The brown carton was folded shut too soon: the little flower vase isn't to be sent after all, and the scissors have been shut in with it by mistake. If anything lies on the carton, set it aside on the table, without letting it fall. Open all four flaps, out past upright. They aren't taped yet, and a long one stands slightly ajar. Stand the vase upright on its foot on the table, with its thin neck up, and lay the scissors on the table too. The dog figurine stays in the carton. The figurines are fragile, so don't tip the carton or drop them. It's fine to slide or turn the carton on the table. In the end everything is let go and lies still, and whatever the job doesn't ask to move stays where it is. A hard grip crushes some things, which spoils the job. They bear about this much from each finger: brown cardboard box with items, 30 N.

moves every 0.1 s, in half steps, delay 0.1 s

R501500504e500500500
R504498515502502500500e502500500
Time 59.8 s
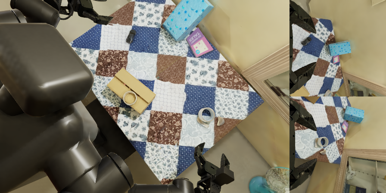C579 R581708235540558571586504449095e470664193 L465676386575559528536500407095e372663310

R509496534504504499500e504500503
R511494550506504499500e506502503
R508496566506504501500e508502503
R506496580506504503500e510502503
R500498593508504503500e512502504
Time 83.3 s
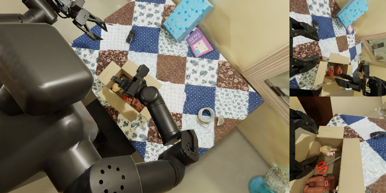C579 R461737314456585530570553453077e524648227 L445715376569567471462500408051e354649325

hold
hold
hold
hold
R490534497498500500489
R479566493498500500489
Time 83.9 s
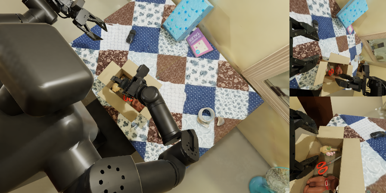C579 R461738315456585530570553453076e524649227 L445715376569567471462500408051e354649325

R468590487498500502480
R466598487498500502485
R475578492498500500490
R480552499
R485536506
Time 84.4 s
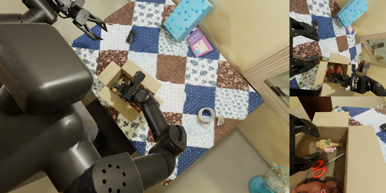C579 R455759313456585530570553453056e515654233 L445715376569567471462500408051e354649325

R485530506
R483526505
R485526506
R490516502500500500460
R494506499500500500460
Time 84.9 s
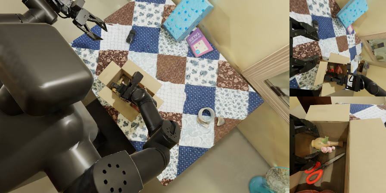C579 R452764315455584530570554453048e511656237 L445715376569567471462500408051e354649325

R501506496498500500460
R505508495498500498460
R505508495498500498460
R505508495498500498460
R505508495
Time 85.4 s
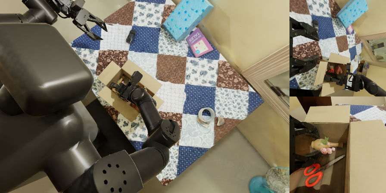C579 R452764316455584530570554453046e511656237 L445715376569567471462500408051e354649325

R505508495
R505508495
R505508495
R505508495
R505508495
R505508495
R505508495
R514484490
R524460486
R521466493500500500460
R512486504502500500460
R500496502500500500460
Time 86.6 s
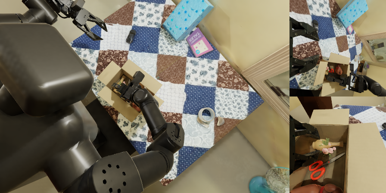C579 R455760314456585529570553453041e514655234 L445715376569567471462500408051e354649325

R498498502500500500460
hold
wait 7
R502504498
R505508497
R507512495
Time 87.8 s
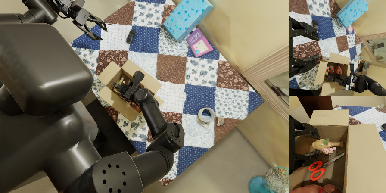C579 R455759314456585530570553453041e514655234 L445715376569567471462500408051e354649325

R507514493
R503514492
R501512494
R501510496
R501510496
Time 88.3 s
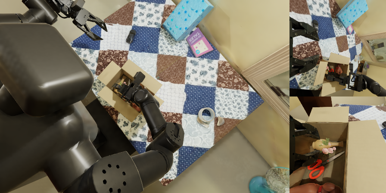C579 R456762314456585530570553453041e514655235 L445715376569567471462500408051e354649325

R503510496
R501510496
R503508496500500500516
R501506496500500500516
R503504496498500500514
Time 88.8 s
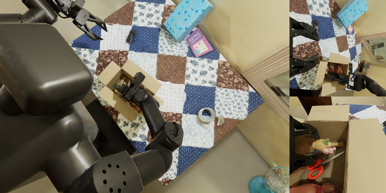C579 R455763314455584530570554453046e513655235 L445715376569567471462500408051e354649325

R503504496498500500507
R505504497
R507504497
R504504499
R504502499
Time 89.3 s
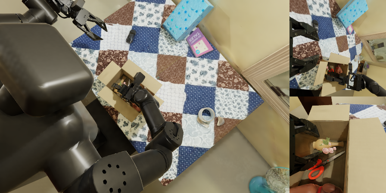C579 R455763313455584529570553453056e513655236 L445715376569567471462500408051e354649325

hold
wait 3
R495508503495496491500
R493514507492492485500
R486510514492492485500
R490512513492492485500
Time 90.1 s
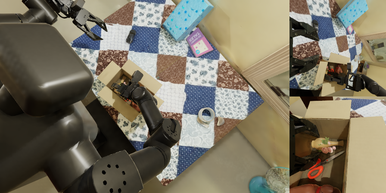C579 R455765314461589524575546453056e511655239 L445715376569567471462500408051e354649325

R491506509495496491460
R495500505498498498460
R500500500500500500460
R500502500500500500460
R500502500500500500460
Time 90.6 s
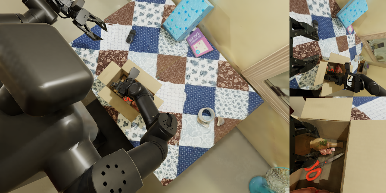C579 R454766315465591521579541454046e509656243 L445715376569567471462500408051e354649325

R500502500500500500460
R500492500
R500482500
R502470500
R504462503
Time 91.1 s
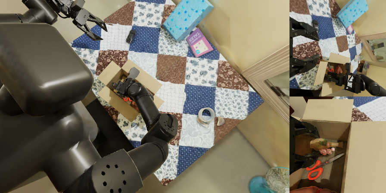C579 R454764314465592520579540454046e510655242 L445715376569567471462500408051e354649325

R504476503
R501490504
hold
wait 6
R502464498505498497490
R504428499511496492490
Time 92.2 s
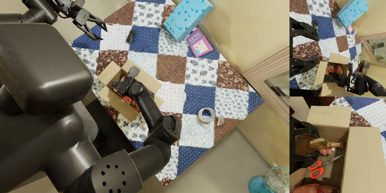C579 R455758314466592521580540455046e514654238 L445715376569567471462500408051e354649325

R506394503518494491490
R508378501518492489490
R522404516529488480490
R531436525540484474490
R535464522543480468490
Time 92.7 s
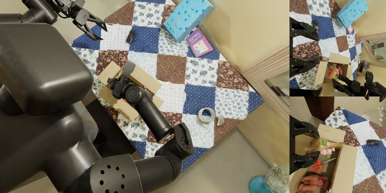C579 R458735317477590537588536469046e522650229 L445715376569567471462500408051e354649325

R537476526546478467490
R538484528545480469490
R538486526545480469490
R538488526546480467490 L517488478497504493500
R539488524546480467490 L535476455494508485500
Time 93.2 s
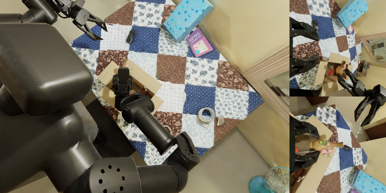C579 R469728327492570571599513498046e526648221 L446714375569566471461500408051e355649325

R541494522544480466490 L553466433490512476500
R541496522542480466490 L562462423486514472500
R541496524544480466490 L565460419486514470500
R542496527544480466490 L565458421486514472500
R537500524539482468490 L555464432490512476500
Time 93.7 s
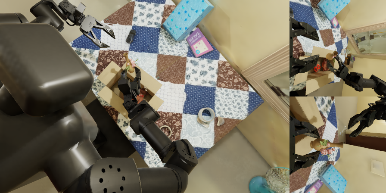C579 R480722336494534594596478515046e525649218 L460705358578546457452501413051e358653320

R533498523537484469490 L548468441491510478500
R516504513519492483490 L526484465494506487500
R506510503 L510496489
R496502501
hold
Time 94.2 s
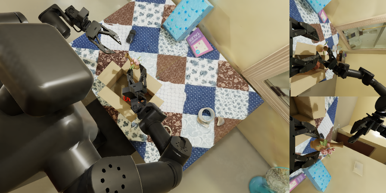C579 R486721339489517598590459517046e521652222 L467700349580534451447503415051e362657317

hold
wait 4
L521508485
L541516472502500500500
L548514467
L545512470
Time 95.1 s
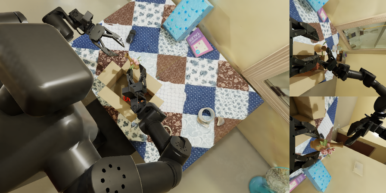C579 R485721339489516598590459517046e521652223 L473703344580534451447503415051e364658316

L538512476
L534512479
L520508491502500500460
L507502497502500500460
L500500500502500500460
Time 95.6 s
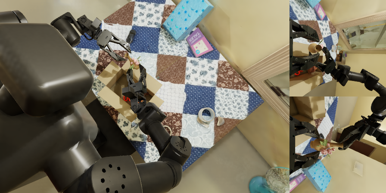C579 R486721339490516598590459516046e521652223 L480705340580534451447503416033e367660316

L500500500500500500477
L500500500500500500478
L500500500500500500478
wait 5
R498500500500498500517
R498500500500498500517
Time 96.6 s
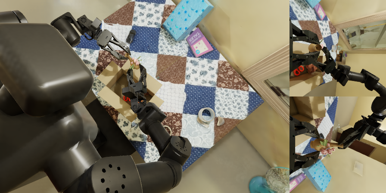C579 R486721339489516598590459516047e521652223 L480705340580534451447503416024e367660316

R500498500500500500515
R504500501500502500507
hold
hold
hold
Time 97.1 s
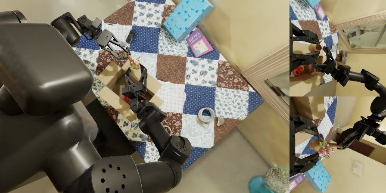C579 R485721339489516598590459517062e521652222 L480705340580534451447503416024e367660316

hold
R505496470
R507492440
R505496428490504502500 L509510536504494515490
R502498432479506505500 L515522571510488530490
R494498446464512511495 L524518595515488535490
R493504456451516513495 L527520601515486537490
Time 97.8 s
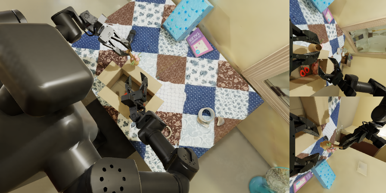C579 R487723324495533594592465517061e527646212 L481710352575551458453498412024e370660323

R481492467449516514492 L529530600514486541490
R484492469450516512494 L526542593514484543490
R486488476453516513493 L522556568510492524490
R488492476451516513495 L515570545505500507490
R485492481452516511493 L498592524
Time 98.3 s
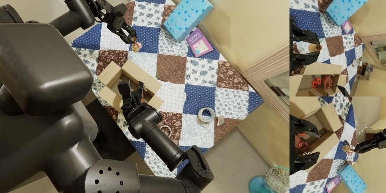C579 R484726313502571570598484514052e533639212 L486722371562572471462495407024e380661336

R484492487454516511494 L496594514
R483498491453516513492 L493586503
R489504492452518511494 L493574503
R481526495465514507492 L497554504
R467548493477508505494 L500540502
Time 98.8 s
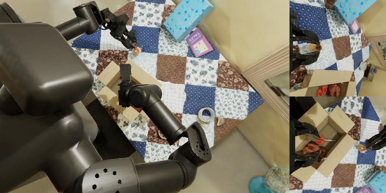C579 R480728306501595531600498502043e531641229 L485742374562573471462495407024e386662338

R457564489487502504493 L502520502
R456568499495500503495 L500506500
R470542499
R484514496
R496500501
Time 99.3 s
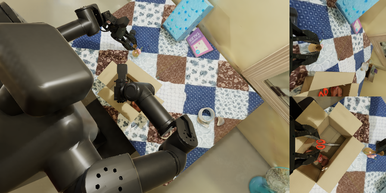C579 R473741305500597523600501500036e524646236 L485746374562573471463495407024e389663338

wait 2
L500502500
L500506500
L500506500
L502506500
L502506500
L500506500
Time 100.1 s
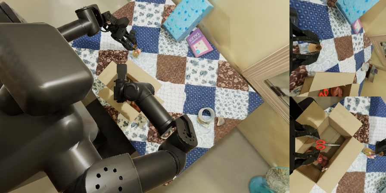C579 R472741305499597523600501500036e524646236 L485747374562573471463495407024e389663338

L500508498
L500508498
L500508498
L500500500
L500500500
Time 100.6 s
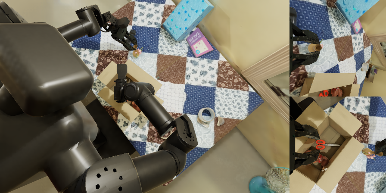C579 R472741306499597523600501500036e524646236 L486748375562573471463495407024e390663338

hold
hold
L500500498500500498526
L500500498500500498526
L498502500500500500523
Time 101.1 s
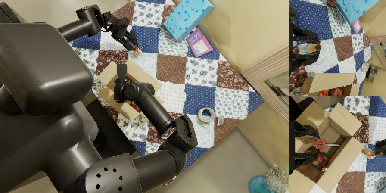C579 R472741306499597523600501500035e524646236 L486748374562573471462496407032e390663338

L498502502500500500510
hold
hold
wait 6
R500530512 L487478506
R500562524500504498500 L472456514
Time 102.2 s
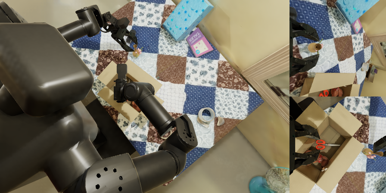C579 R472742306499597523600501500035e523647237 L485747375562573471462495407048e389662338

R500588526 L460442520
R494602525498504500500 L459440518
R498590514 L457426518
R494576501 L453414519
R494554497 L457418520
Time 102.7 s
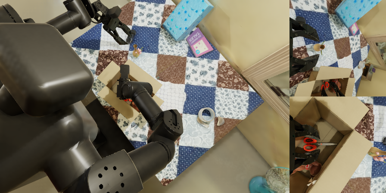C579 R473764313501597524600500496035e514652244 L475728380562573471462495407048e378658339

R497536495 L463430517
R498516498500500500465 L480462509
R501506496500500500465 L493490503
R498502498500500500475 L499502496
R501502496500500500491 L499502496
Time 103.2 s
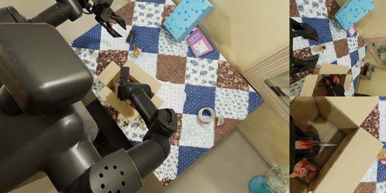C579 R472769313501597523600500496010e511653245 L470720382562573472463496407048e371655340

R501502496500500500491
R501502496498500500491
R501460496
R501418496
R502378510e545480470
R506364511e545476472
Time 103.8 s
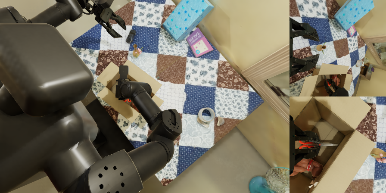C579 R472755311501598521600499497010e516651243 L470720382562573471462496407048e371655339

R504372513
R506386511
R507436509
R505478509
R504496503
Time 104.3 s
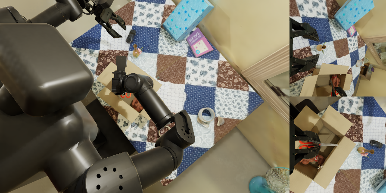C579 R472734312501597522600500496010e523647239 L470720382562573471462496407048e371655339

R502496502
R502496502
R502496502
R502498502
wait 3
R537498485502504500491
R573498471502510500491
R610500458500514498491
R616500455498516500491
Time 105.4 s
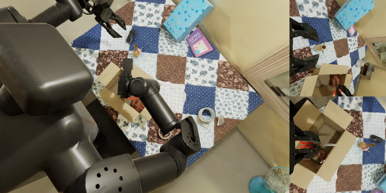C579 R481734309501597523600501492010e527644233 L470720382562573471462496407048e371655339

R620500454498516500491
R620498454500516498491
R621498452500516498491
R619498451500516500491
R621498452500516498491
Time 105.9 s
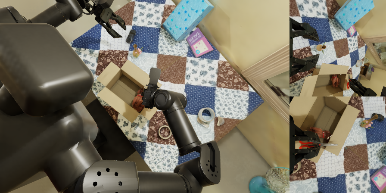C579 R512733296503597523598502478010e536634215 L470720382562573471462496407048e371655339

R623498450498518498491
R621498450498518498491
R623498452498516498491
R616514453498516498491
R614528455500518498491
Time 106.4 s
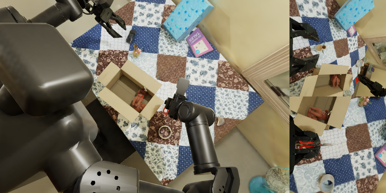C579 R539733286507597522594501466010e539627205 L470720382562573471462496407048e371655339

R574570467500512500491
R540604480
R496626487
R487628492
R485604494
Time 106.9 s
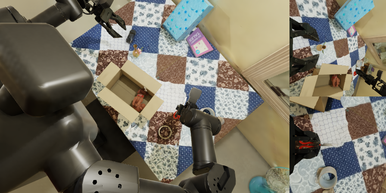C579 R554757282509597523592500460010e537633209 L470720382562573471462496407048e371655339

R485580494
R492554497
R493540495
R494522497498500500523
R495510495498500500523
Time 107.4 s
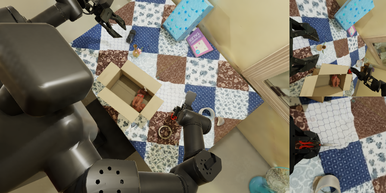C579 R552769281509597522592501460011e532640216 L470720382562573471462496407048e371655339

R496504497500500500519
R497504495500500500508
R497504495
R497504495
R498504498
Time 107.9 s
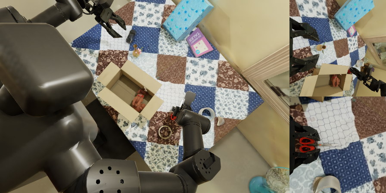C579 R552769281509597522592500460031e532640216 L470720382562573471462496407048e371655339

hold
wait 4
R500460500
R500420500
R517382493
R526366478
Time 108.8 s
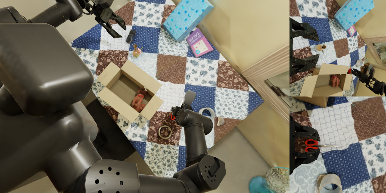C579 R550760280508598521592501460031e535636211 L470720382562573471462496407048e371655339

R531378468
R531394468
R519440481
R515476496
R502496500
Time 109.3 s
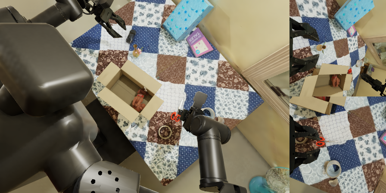C579 R555738273509597521592501460031e539623198 L470720382562573471462496407048e371655339

R502496500
R502496500
R502496502
hold
hold
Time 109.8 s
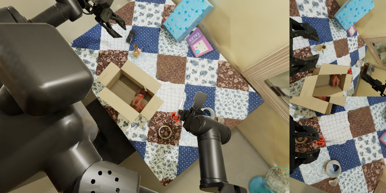C579 R555738273509597521592500460031e539623197 L470720382562573471462496407048e371655339

hold
hold
hold
hold
hold
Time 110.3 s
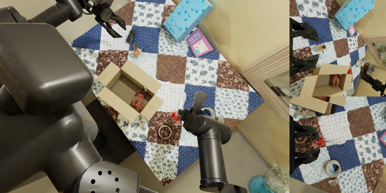C579 R555737273509597522592500460031e540623197 L470720382562573471462496407048e371655339

hold
hold
hold
hold
hold
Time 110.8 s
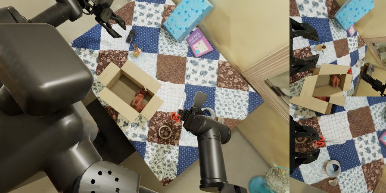C579 R555737273509597522592500460031e540623197 L470720382562573471462496407048e371655339

done
